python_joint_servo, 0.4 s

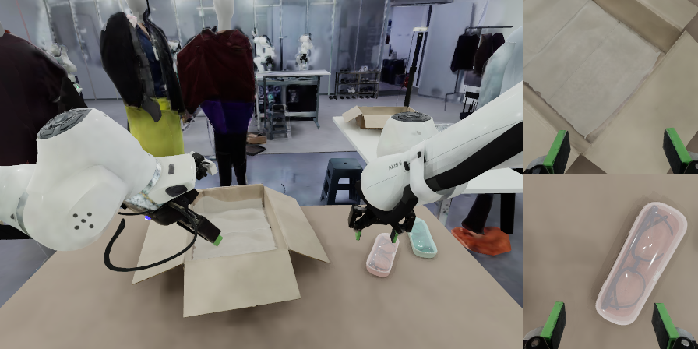R joints 2 -7 12 -139 -3 143 24, 507 -287 83, 20 0 -98, -11 -99 -2, 82. L joints -31 -32 -6 -157 -9 160 10, 391 121 187, 45 -33 -83, -60 -80 -1, 83. Camera -103 -29 558, 90 4 -43, 3 -100 -3
right.servo_j([0.041, -0.121, 0.203, -2.424, -0.049, 2.499, 0.426])
right.gripper.move(0.082)
left.servo_j([-0.534, -0.555, -0.111, -2.746, -0.150, 2.787, 0.168])
left.gripper.move(0.083)

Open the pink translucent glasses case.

right.servo_j([-0.013, 0.043, 0.169, -2.215, -0.021, 2.269, 0.697])
left.servo_j([-0.710, -0.643, -0.145, -2.791, -0.212, 2.734, 0.200])
